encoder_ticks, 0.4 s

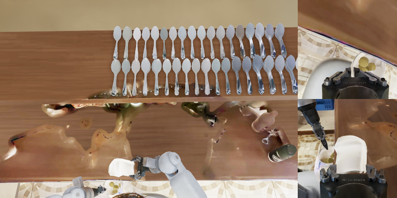R joints -77 71 1 112 -32 -30 -66, 264 55 33, 8 67 -74, 99 -12 -1, 75. L joints 75 -18 30 -116 -112 1 -28, 173 203 -69, 19 -31 -93, 31 -88 36, 8. Camera 40 -43 1380, 43 -2 -91, -5 -100 0
1175,2859,2063,3319,1686,1709,1302,75,2907,1838,2395,724,773,2061,1728,8

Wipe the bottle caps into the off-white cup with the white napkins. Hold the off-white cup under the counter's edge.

1183,2859,2073,3323,1689,1705,1287,34,2907,1838,2395,724,773,2061,1728,0
